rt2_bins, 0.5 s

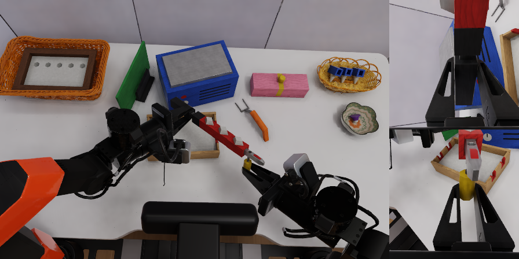R 192 -107 172, 64 71 -30, 65 -70 -28, 14. L 326 24 153, 65 -71 -27, -40 -3 -91, 22. Camera 18 8 744, 41 0 -91, 4 -100 2

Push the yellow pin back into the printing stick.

0 129 128 129 128 129 127 255 128 128 128 128 128 128 255
